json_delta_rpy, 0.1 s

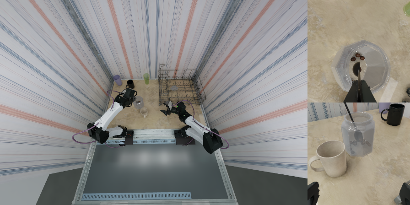R 220 -87 178, 42 86 -28, 90 -44 -1, 80. L 292 212 225, 62 6 -78, 54 -76 37, 3. Camera -167 -2 954, 49 0 -87, -1 -100 -1

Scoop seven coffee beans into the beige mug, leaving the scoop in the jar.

{"left": {"position": {"x": -0.4, "y": -0.5, "z": 2.4}, "rotation": {"roll": -0.5, "pitch": -0.1, "yaw": -1.6}, "grip": 0.00}}
